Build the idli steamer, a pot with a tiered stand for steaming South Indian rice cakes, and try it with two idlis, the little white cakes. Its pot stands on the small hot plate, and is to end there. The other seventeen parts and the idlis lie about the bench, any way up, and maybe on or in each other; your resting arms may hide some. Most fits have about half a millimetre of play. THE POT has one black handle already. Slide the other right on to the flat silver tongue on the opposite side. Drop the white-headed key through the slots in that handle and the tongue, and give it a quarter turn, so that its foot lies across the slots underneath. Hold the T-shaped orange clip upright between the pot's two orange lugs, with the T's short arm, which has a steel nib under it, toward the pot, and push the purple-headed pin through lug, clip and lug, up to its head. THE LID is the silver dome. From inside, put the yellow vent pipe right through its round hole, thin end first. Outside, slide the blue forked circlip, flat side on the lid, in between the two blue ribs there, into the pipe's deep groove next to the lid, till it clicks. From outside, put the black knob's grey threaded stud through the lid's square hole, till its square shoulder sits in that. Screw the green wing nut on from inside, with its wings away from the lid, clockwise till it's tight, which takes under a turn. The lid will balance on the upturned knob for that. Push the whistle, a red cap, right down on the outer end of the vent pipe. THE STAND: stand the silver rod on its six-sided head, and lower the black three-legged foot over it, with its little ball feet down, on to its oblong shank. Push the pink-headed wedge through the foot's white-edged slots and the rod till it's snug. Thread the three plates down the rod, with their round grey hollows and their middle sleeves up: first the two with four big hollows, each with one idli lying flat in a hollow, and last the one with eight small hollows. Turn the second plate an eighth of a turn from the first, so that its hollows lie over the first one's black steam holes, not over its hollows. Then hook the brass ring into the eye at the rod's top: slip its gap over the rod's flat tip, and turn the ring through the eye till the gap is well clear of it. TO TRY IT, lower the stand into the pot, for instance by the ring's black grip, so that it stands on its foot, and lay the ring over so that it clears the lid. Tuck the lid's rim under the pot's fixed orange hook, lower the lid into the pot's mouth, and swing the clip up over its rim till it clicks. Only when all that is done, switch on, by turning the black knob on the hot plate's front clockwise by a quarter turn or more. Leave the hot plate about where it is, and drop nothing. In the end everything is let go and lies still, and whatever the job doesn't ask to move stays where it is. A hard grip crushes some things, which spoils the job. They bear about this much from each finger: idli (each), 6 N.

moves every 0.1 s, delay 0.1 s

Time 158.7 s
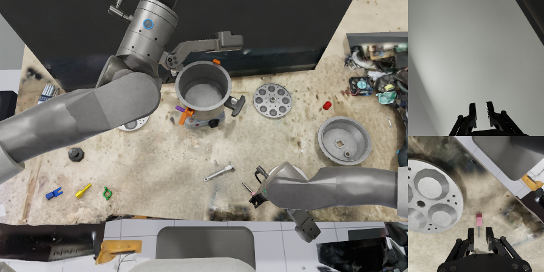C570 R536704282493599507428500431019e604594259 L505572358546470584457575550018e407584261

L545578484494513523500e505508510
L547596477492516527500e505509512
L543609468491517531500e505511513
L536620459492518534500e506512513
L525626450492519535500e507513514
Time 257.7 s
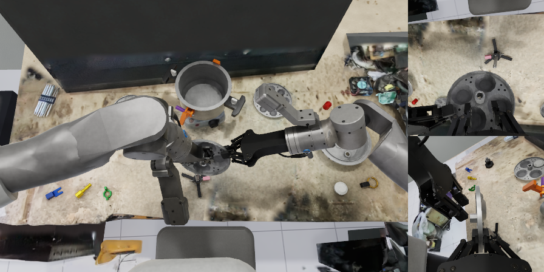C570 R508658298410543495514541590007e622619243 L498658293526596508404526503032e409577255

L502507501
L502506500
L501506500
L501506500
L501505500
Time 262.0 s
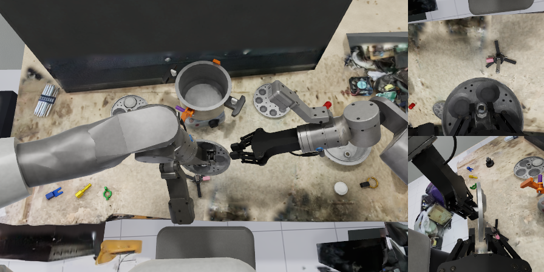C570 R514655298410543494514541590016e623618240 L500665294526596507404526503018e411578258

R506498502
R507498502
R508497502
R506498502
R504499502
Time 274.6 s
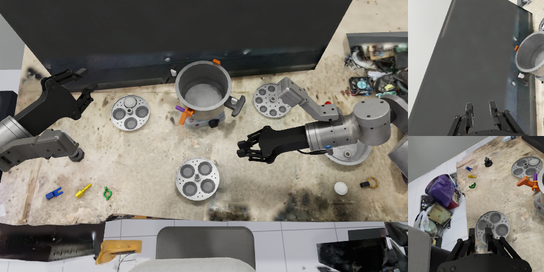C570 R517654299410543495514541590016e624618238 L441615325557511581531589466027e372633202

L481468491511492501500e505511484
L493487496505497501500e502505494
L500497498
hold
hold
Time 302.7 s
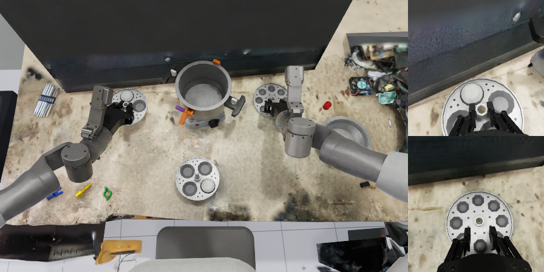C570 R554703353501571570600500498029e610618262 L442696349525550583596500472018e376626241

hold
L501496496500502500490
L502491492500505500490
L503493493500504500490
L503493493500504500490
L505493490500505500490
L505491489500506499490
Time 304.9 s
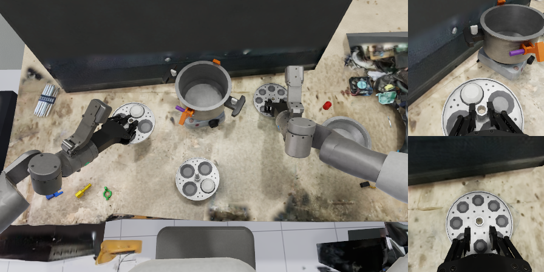C570 R554703354501571570600500498029e610618262 L453682329554550567578500437018e371626222

L509494488500506500490
L508494488500506500490
L509495489501505499490
L510496489500505499490
L511497487500506500490
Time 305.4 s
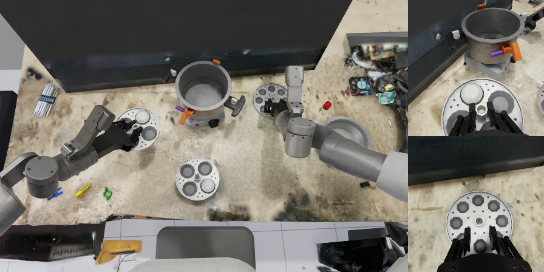C570 R554703354501571570600500498029e610618262 L457680323561550562571500430018e371626219

L510497488500506500490
L510496488500506499490
L510496488500506500490
L510496488500506500490
L510497488500506500490
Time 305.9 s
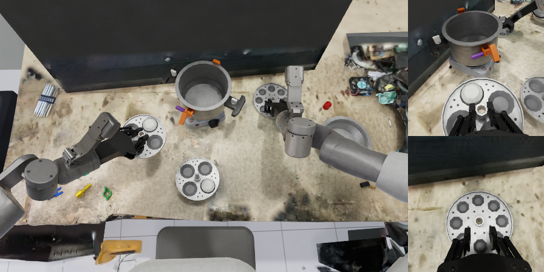C570 R554703354501571570600500498029e610618262 L462678317567550555564501423018e371627218

L510498488500506500490
L511498488500506499490
L511498488500506499490
L511498488500506500490
L511498488500506500490
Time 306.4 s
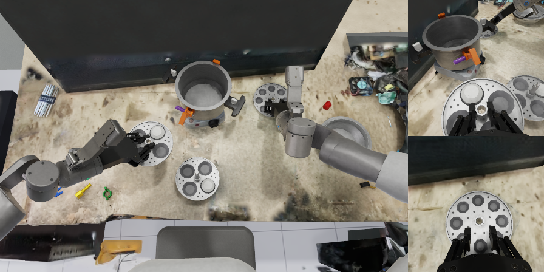C570 R554703354501571570600500498029e610618262 L467677312572549548555501417018e371627217

L510498489500506500490
L511498489500506500490
L512498489500507500490
L513499488499507500490
L512499489500507499490
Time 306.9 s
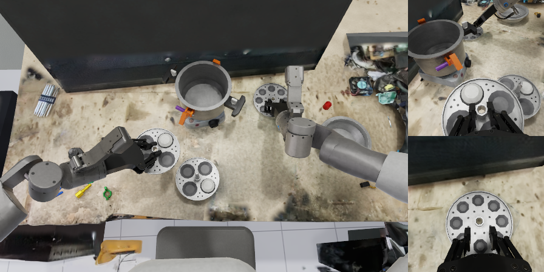C570 R554703354501571570600500498029e610618262 L472676307577550540546501411018e371626219

L512499489500507499490
L512500488499507500490
L509501491499505500490
L509501492500505500490
L511501490500507500490
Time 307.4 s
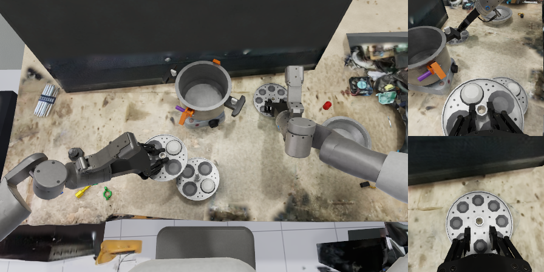C570 R554703354501571570600500498029e610618262 L477676302581549533537501407018e371626222

L513502489500508500490
L512502490500507500490
L511502489499507500490
L509502491499506500490
L510503492499507500490
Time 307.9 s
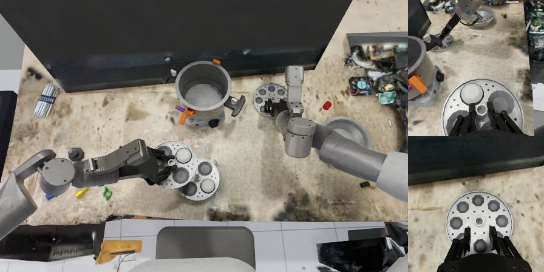C570 R554703354501571570600500498029e610618262 L483676297584550523525501403018e372624227

L512504491499508500490
L513504491500509500490
L512504491500509500490
L510504493499507500490
L509505495499508500490
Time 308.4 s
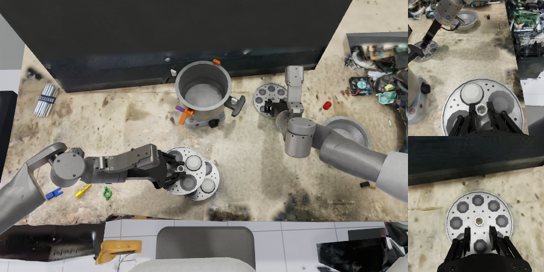C570 R554703354501571570600500498029e610618262 L488677293586550511512501401018e374623234

L510505495499509500490
L509505496499509500490
L509505496500508500490
L507505497500507500490
L506505498499507500490
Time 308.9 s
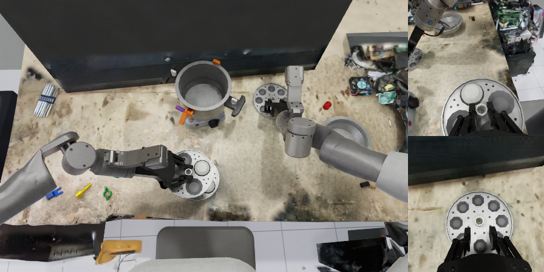C570 R554703354501571570600500498029e610618262 L493679291587549498497501400018e377622242

L505505501499507500490
L505505501500507500490
L505505501500506500490
L504504501499505500490
L503504501499505500490
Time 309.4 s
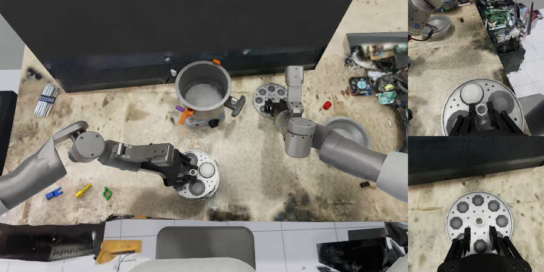C570 R554703354501571570600500498029e610618262 L495681292586550488486501401018e380621249

L503503500500504500490
L502503500500503500490
L502504500500503500490
L501505501499503500490
L501505501
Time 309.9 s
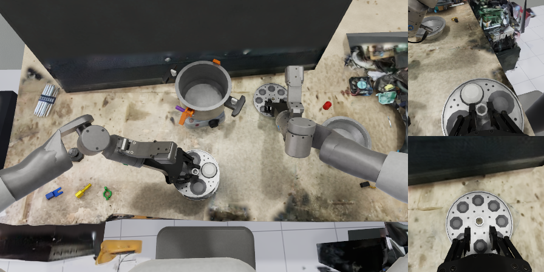C570 R554703354501571570600500498029e610618262 L496682292585550483480501402018e382621253

L501504501500503500490
L502504500500503500490
L502504500
L501504500
L500505500499501500490
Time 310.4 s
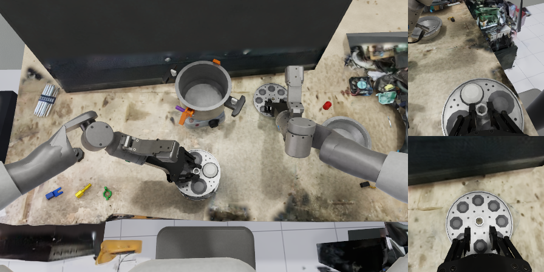C570 R554703354501571570600500498029e610618262 L497684293585550481477501403018e384621256

L500504499
L500503498
L500502499
L500502499
L500501499
L499501499
hold
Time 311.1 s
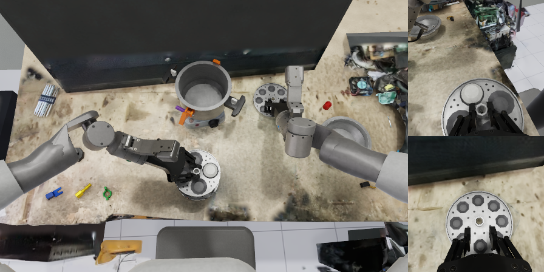C570 R554703354501571570600500498029e610618262 L497685293584550480477500403018e384622256

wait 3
L500501500
L500502500
L500503500
L501504500
L501504500
L500503500
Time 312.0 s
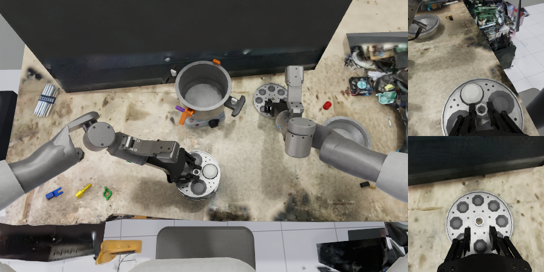C570 R554703354501571570600500498029e610618262 L497686293584550479476500403018e385622257

L500503501
L500504501
L500505500
L501503500
L501502501
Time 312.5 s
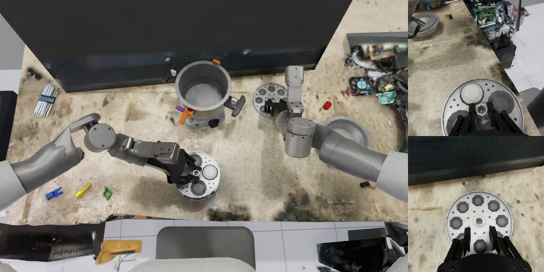C570 R554703354501571570600500498029e610618262 L497688293584550480476500403018e385623257

L500502501
hold
hold
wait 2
L501501501
L501502500
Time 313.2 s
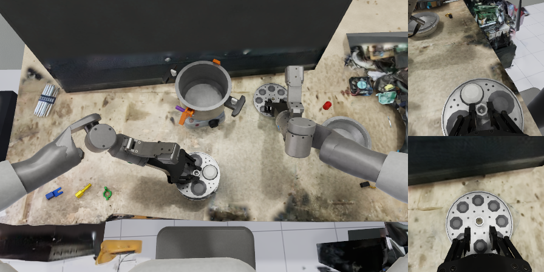C570 R554703354501571570600500498029e610618262 L497688293584550480477500403018e385623257

L500505500
L500507500
L500505500
L500505500
L500506500
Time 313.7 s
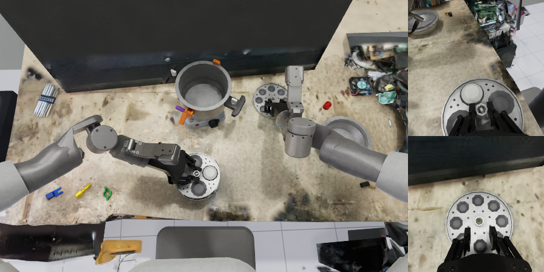C570 R554703354501571570600500498029e610618262 L497691293585549480477500403018e385624258

L500506500
L500505500
L500504500
L500504500
L500505500
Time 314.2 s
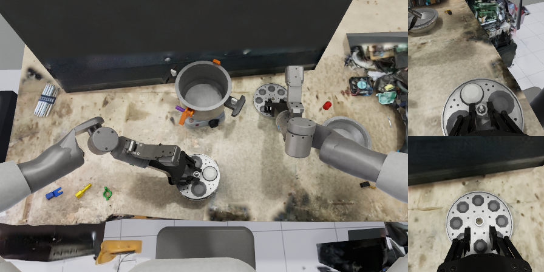C570 R554703354501571570600500498029e610618262 L497693293584550480477500403018e386625258

L500505500
L501504500
L501504500
L500504500
L500505500
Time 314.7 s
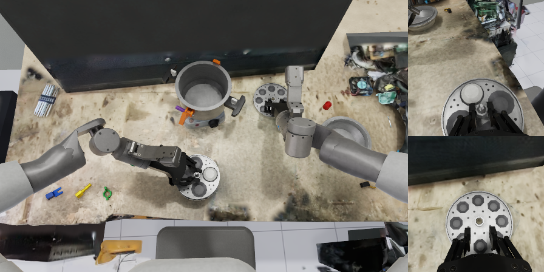C570 R554703354501571570600500498029e610618262 L497695293584550480477500403018e386625259

L500505500
L500503500
L500502500
L500503500
L500502500
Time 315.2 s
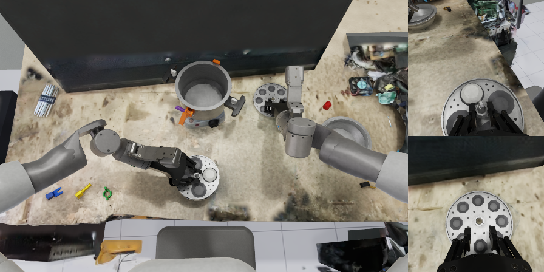C570 R554703354501571570600500498029e610618262 L497697293584550480477500403018e386626259

hold
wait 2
L501500500500501500514
L501500500500501500509
L500500500500500500507
hold
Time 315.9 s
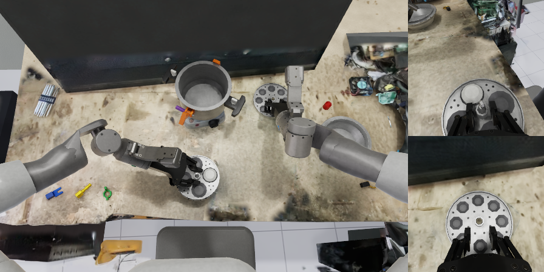C570 R554703354501571570600500498029e610618262 L497697293584550479476500403026e387626259

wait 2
L498498500
L495497501
L495497501
L495497502
L495497502
L495496502
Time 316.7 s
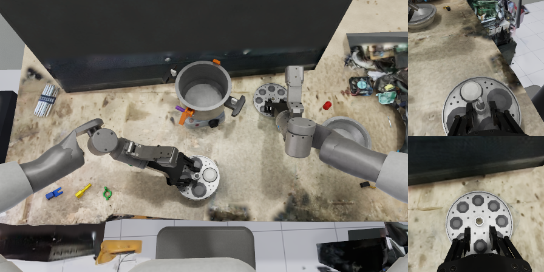C570 R554703354501571570600500498029e610618262 L495696293584550479476500403026e386626258

L495497502
L496497502
L496497502
L496497502
L495497503
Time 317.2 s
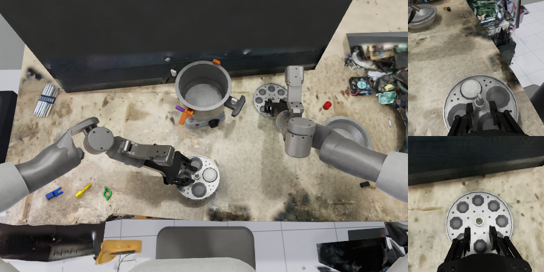C570 R554703354501571570600500498029e610618262 L493695294584550479476500403026e385625257

L495497503
L497498502
L497498502
L496498502
L496497502
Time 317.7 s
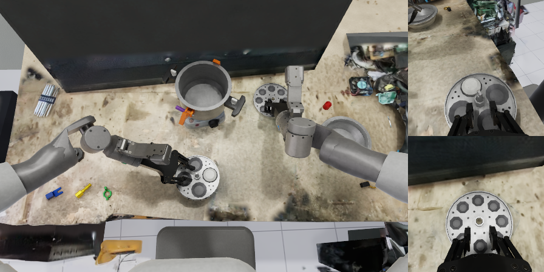C570 R554703354501571570600500498029e610618262 L491694294584550479476500403026e384625256

L496497502
L497498502
L498499502
hold
hold
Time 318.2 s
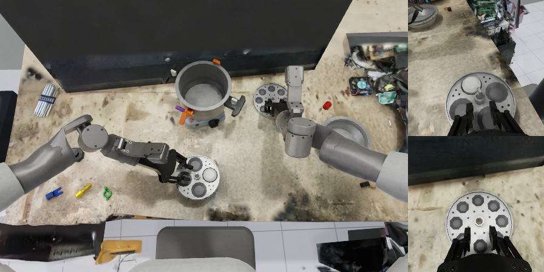C570 R554703354501571570600500498029e610618262 L490693294584550479476500403026e384624255

hold
L499493501
L500487500
L501485500
L501489499
L500495499
hold
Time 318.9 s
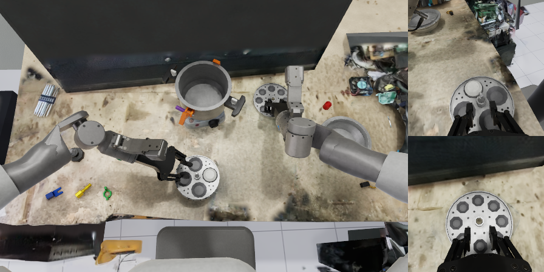C570 R554703354501571570600500498029e610618262 L490688295584550480476501403026e383623254

hold
hold
L497501501497498500500e499501499
L487503506489491501500e495504493
L473506511478482502500e490508484
L462507513469476501500e487511477
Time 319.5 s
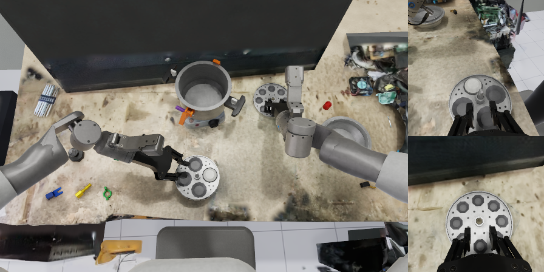C570 R554703354501571570600500498029e610618262 L485689297586547482489483402026e381624250

L456506510464474499500e485511472
L453503505461473496500e486510469
L453497502462475493500e487508468
L457493500467479492500e490506471
L466492501475484492500e493503477
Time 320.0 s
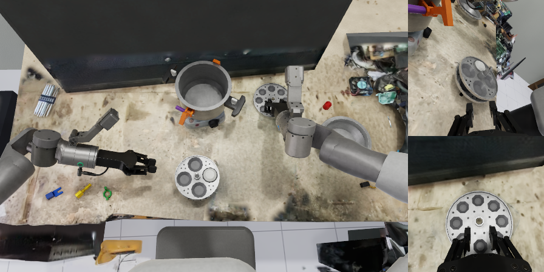C570 R554703354501571570600500498029e610618262 L463687299595531496521425437026e375628238

L479495501484490495500e496502486
L491499500494496498500e498501494
L498501500
hold
hold
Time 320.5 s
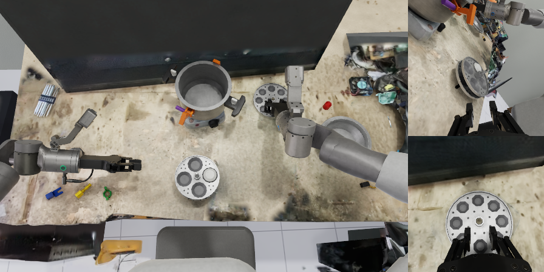C570 R554703354501571570600500498029e610619263 L458686299597526500522417449026e373629233

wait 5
R501502502
R501504504
R501508508
R501509509501501500500
R502508508
R501507506
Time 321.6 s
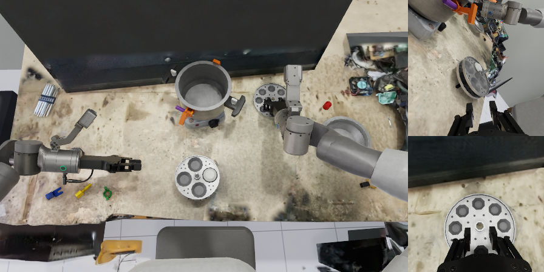C570 R554706356501571571600500498029e608620264 L458686299597526500522417450026e373629233

R501506506
R501505506
R502505506
R501503504
R501503503
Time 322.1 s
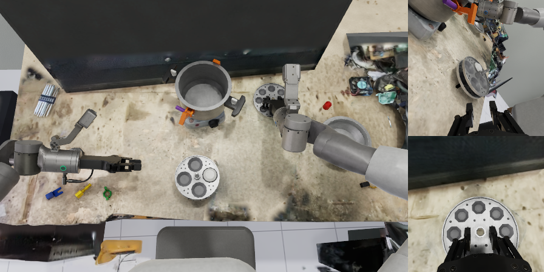C570 R554708359502571571600500498029e607621266 L458686299597526500522417450026e373629233

R501503504
R501502503
R501501502
hold
hold
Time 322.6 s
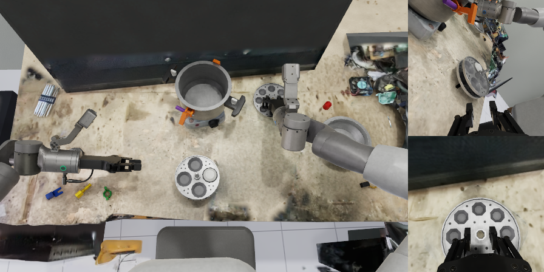C570 R554709360502571571600500498029e606621267 L458686299597526500522417450026e373629233

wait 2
R501500500500500500471
R501500500500500500471
R501500500500500500483
R500500500500500500484
R501500500500500500484
hold
R501495500
R501490500
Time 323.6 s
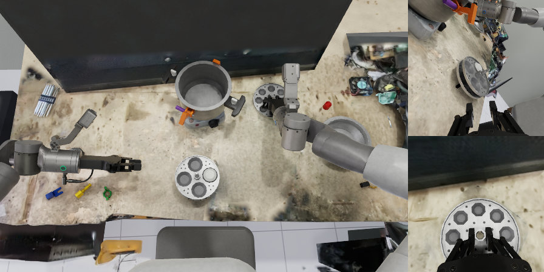C570 R554709360502571571600500498017e606621266 L458686299597526500522417450026e373629233

R499479500
R496470499
R496472501
R497480501
R497490499
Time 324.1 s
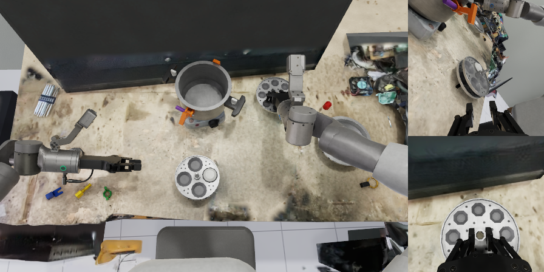C570 R555699360502571571600500497017e608618264 L458686299597526500522417450026e373629233

R497495499
R497498499
R497498499
R497498499
R498499499
hold
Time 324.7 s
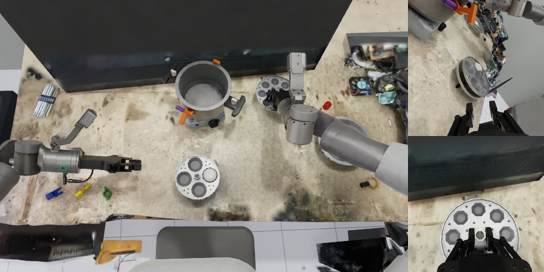C570 R554698360502571571600500498017e609617263 L458686299597526500522417450026e373629233

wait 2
R502496499500498500490
R504492498500495500490
R507484494500490500490
R509479490500485500490
R508476487501483500490
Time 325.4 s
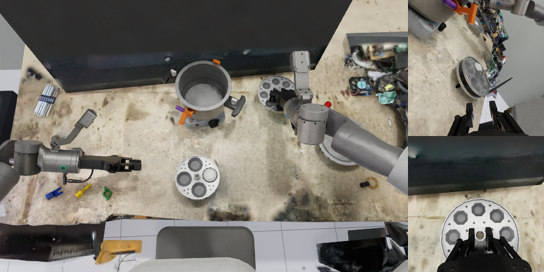C570 R556693357491571570599500513017e613615257 L458686299597526500522417450026e373629233

R505477483501483500490
R498480479500482500490
R495481477500482500490
R490483474501482500490
R486485472501483500490
